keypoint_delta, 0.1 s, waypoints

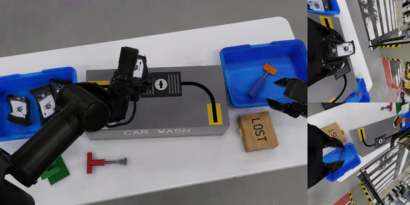R 366 905 386, -35 77 54, 41 -39 82, 48. L -52 934 461, 17 72 67, 97 0 -25, 73. Camera 1118, 0 93 36, 100 0 0

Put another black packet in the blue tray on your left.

R498505509505507489500502499 L476497500486499510497499499
